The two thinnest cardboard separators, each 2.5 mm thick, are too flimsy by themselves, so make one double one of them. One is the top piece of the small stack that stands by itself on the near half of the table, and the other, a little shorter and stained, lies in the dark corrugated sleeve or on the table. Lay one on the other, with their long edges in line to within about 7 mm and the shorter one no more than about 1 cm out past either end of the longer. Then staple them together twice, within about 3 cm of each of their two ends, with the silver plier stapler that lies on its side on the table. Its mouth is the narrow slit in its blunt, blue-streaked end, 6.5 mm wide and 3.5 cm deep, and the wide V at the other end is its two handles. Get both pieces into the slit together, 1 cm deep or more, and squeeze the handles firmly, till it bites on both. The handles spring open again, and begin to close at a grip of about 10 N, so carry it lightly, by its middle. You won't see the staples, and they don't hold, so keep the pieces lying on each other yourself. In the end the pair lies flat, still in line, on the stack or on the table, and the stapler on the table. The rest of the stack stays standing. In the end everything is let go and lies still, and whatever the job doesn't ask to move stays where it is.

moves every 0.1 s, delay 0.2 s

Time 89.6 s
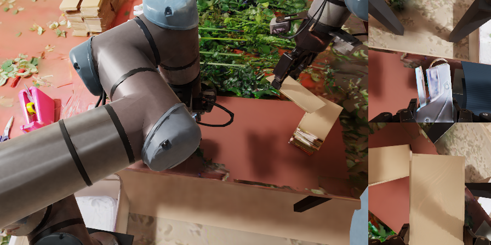C560 R555633351472594479425465444077 L492631328500600500400500503052

L522514498500509500490
L522514498500509500490
L518512499500508500490
L518513499500507500490
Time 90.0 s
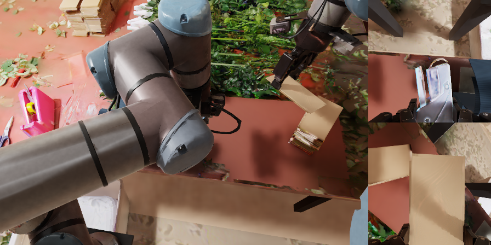C560 R555633351472594479425465444077 L497634327501600500401501510052

L517514499500507500490
L518516499500508500490
L519517499500508501490
L519518499500509501490
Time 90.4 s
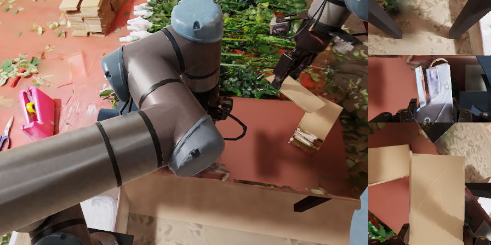C560 R555633351472594479425465444077 L502637327501600500401501516052

L518519498500509501490
L518519499500509500490
L515516499500507500490
L514517499500507500490
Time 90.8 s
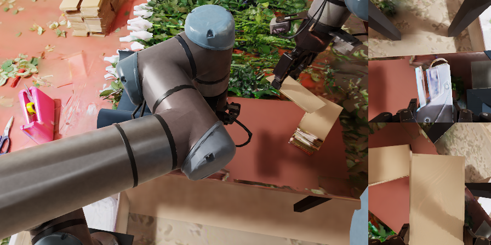C560 R555633351472594479425465444077 L506640327500600500403500523052

L514518499500507500490
L514520499500508501490
L514521499500509501490
L514522499500509501490
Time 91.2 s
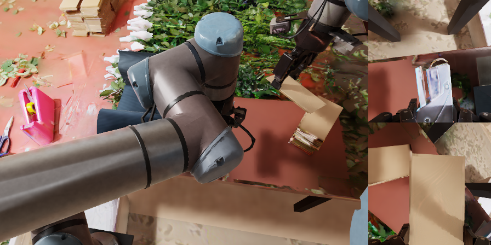C560 R555633351472594479425465444077 L510644326501600500404501529052

L514522499500509500490
L514523499500509500490
L512520499500507500490
L511520499499507500490
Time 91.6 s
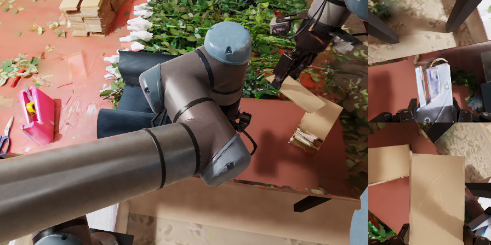C560 R555633351472594479425465444077 L513648326500600500407500536052

L510521500499507501490
L510522500499508501490
L510524500500508501490
L511524500500509500490
